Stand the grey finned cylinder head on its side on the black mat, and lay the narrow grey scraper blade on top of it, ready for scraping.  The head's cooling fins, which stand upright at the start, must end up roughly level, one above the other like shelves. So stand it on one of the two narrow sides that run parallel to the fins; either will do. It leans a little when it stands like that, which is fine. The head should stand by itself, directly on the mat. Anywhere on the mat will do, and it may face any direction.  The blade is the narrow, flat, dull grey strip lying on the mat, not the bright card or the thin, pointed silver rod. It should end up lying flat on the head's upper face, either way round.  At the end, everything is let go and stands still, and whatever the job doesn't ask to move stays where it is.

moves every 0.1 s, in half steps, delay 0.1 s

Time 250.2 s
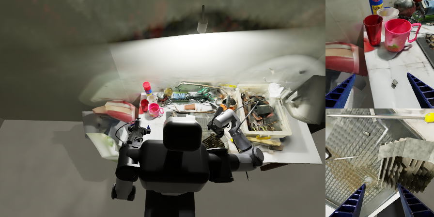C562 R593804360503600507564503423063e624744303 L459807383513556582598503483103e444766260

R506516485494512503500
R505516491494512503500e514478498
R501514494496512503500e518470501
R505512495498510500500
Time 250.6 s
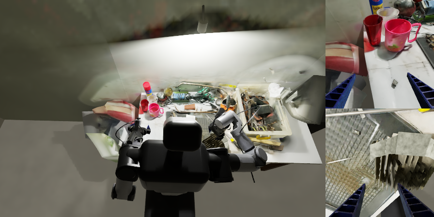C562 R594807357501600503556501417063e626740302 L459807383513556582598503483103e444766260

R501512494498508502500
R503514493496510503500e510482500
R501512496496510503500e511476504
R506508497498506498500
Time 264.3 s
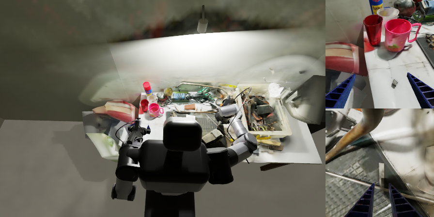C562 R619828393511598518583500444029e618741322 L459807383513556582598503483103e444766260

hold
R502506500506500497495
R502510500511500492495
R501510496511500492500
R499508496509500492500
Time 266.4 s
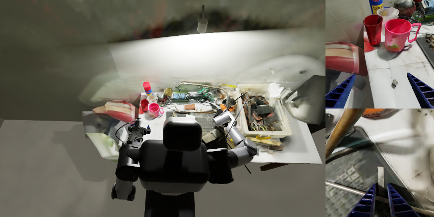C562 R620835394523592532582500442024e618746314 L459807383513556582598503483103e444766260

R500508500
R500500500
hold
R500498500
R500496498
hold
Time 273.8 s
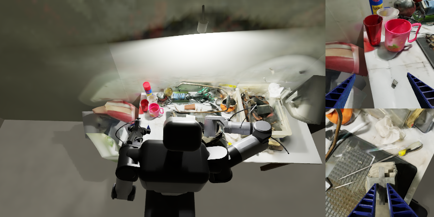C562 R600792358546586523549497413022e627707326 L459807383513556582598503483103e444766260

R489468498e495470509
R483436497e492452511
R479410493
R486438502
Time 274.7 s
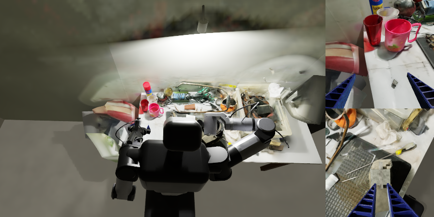C562 R595778357545586524551497414022e626698327 L459807383513556582598503483103e444766260

R493504534492466501500
R495508533492468501500
R495516533490468502500
R495520531490466502500
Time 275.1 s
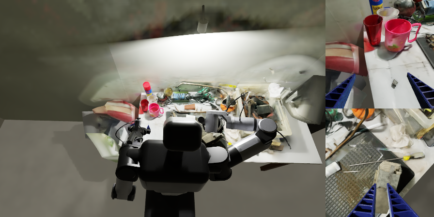C562 R593779364538588529572492431022e627698325 L459807383513556582598503483103e444766260

R495524529490466500500
R495526529490468500500
R493532530490466502500
R495534529490466502500
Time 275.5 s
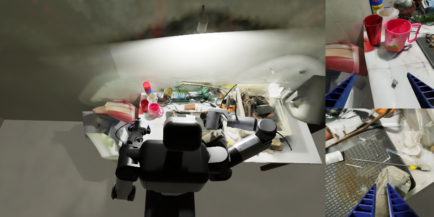C562 R592784370529591531588488454022e627699325 L459807383513556582598503483103e444766260

R494538525490466502500
R494538527490466502500
R494540525488466500500
R494542527490468500500
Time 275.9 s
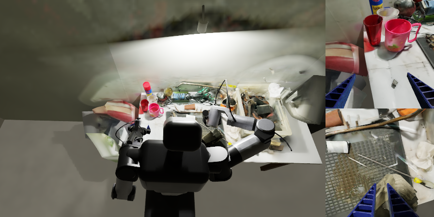C562 R590792376519593530597486480022e627701326 L459807383513556582598503483103e444766260

R496546525490468502500
R498546523490466502500
R499546520488466502500
R499546520488466502500
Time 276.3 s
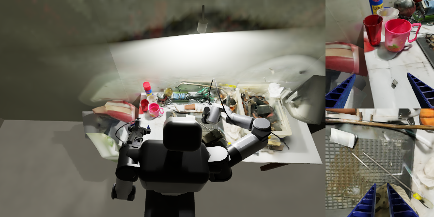C562 R588801382510596527599487508022e625705329 L459807383513556582598503483103e444766260

R501546520490468502500
R499548518490468502500
R501548516490466500500
R502548514490466500500
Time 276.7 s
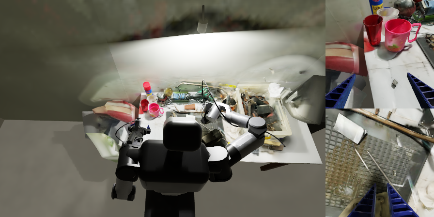C562 R587810386503598522593490535022e623709332 L459807383513556582598503483103e444766260

R502548512490466502500
R504544510490468502500
R505528505494484501500
R503524504494486501500
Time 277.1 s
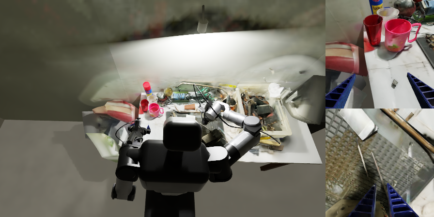C562 R587818388497599515582494557022e620714335 L459807383513556582598503483103e444766260

R500526502494478499500
R502526502494480499500e490526504
R502518498496488501500e496520501
R502514498496492501500
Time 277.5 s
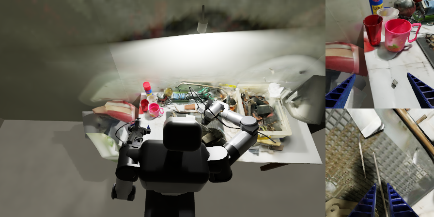C562 R587823389495599511573496568022e618718337 L459807383513556582598503483103e444766260

R502514500496488501500
R502516498496490501500
R501514496496490501500
R501514496496488501500
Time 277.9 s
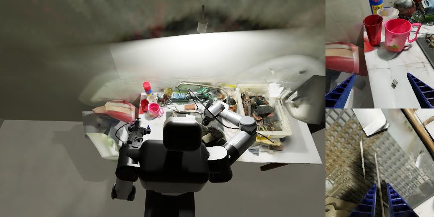C562 R588825389493599508568499574022e617720337 L459807383513556582598503483103e444766260

R502516498496490501500
R502512498
R502506498
hold
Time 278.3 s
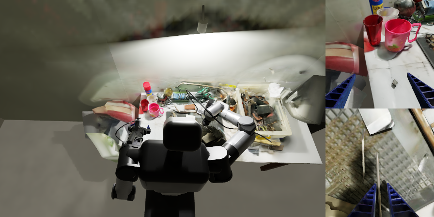C562 R588827389492600506564500577022e616721338 L459807383513556582598503483103e444766260

R499502496
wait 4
R498504498500498498500
R495508497
R493508497
R496508499
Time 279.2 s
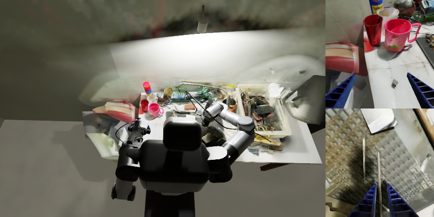C562 R587828388493600505563500578022e615722338 L459807383513556582598503483103e444766260

R496510499
R500510498500500498500
R500510498
R498510498
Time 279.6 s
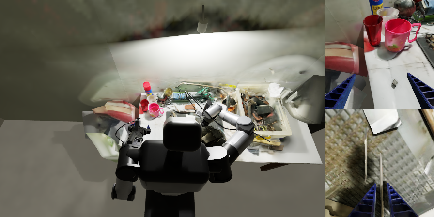C562 R586830387494600505562500578022e614723338 L459807383513556582598503483103e444766260

R500510500500498498500
R500510502
R500510502
R502508500
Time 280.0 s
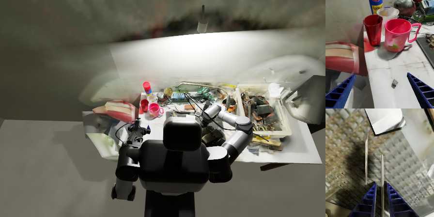C562 R586832387495600505562500579022e613724339 L459807383513556582598503483103e444766260

R502510500
R502512502
R502508502
R502506502
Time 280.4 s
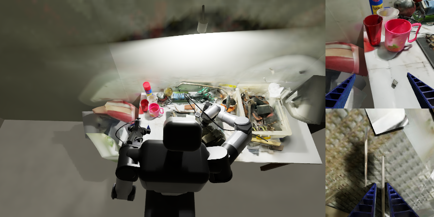C562 R586834387495600505562500579022e613725339 L459807383513556582598503483103e444766260

R502506502
R502506502
R502506502
R500506502
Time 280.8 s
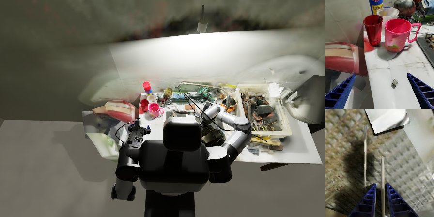C562 R586835387495600505562500579022e612726339 L459807383513556582598503483103e444766260

R502506502
R500500500
hold
R500498500
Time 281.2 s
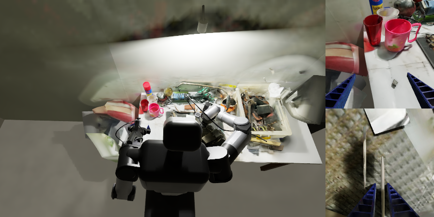C562 R586836387495600505562499579023e612726339 L459807383513556582598503483103e444766260

hold
R500498500500500500477
R502498500500500500477
R502498502500500500491
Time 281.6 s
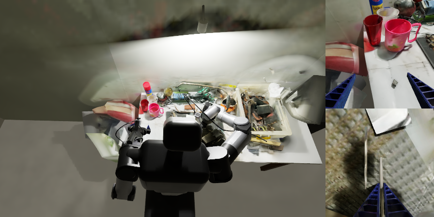C562 R586836387495600505562500579008e612726339 L459807383513556582598503483103e444766260

R502498502500500500494
R502498502500500500494
R502498502500500500494
hold
hold
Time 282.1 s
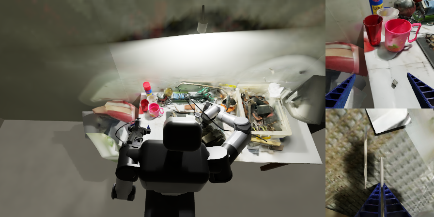C562 R586836387495600505562500579007e613726339 L459807383513556582598503483103e444766260

hold
R500486502503500504494
R498472502508500509494
R501470506509502509494
R505476505507504505494
R515486520508508501494
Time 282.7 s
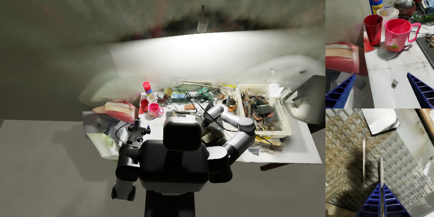C562 R587830388491599510563498578007e616723336 L459807383513556582598503483103e444766260

R527496532511512494494
R537500541513516492494
R540500544513516492494
R538500545511514492494
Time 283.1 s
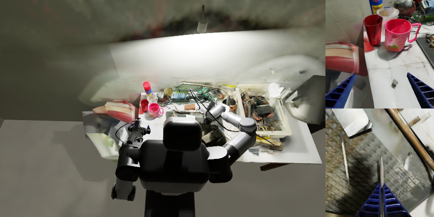C562 R594829395496598519570489571007e617722336 L459807383513556582598503483103e444766260

R530500538509512492494
R518502525507510495494
R513506518505508495494
R513510518503506495494
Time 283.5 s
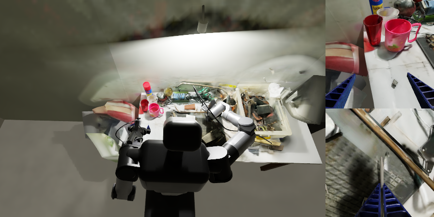C562 R600829402503597525575481563007e616723337 L459807383513556582598503483103e444766260

R508508513
R501512506500502498494
R498516502497502496494
R496518499495500497494
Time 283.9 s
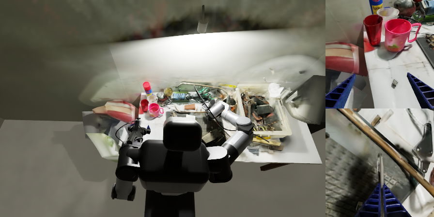C562 R602831405506597525576479561007e614724338 L459807383513556582598503483103e444766260

R498514498
R498510498
R498510498498500498494e490516502
R496514499495502497494
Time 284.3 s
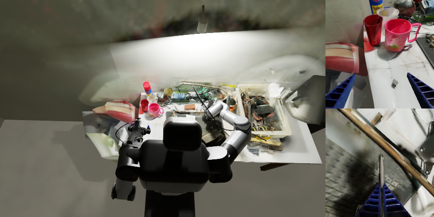C562 R602833405508597524576479561007e611726340 L459807383513556582598503483103e444766260

R495516497
R498510498
R500504498
R496504499
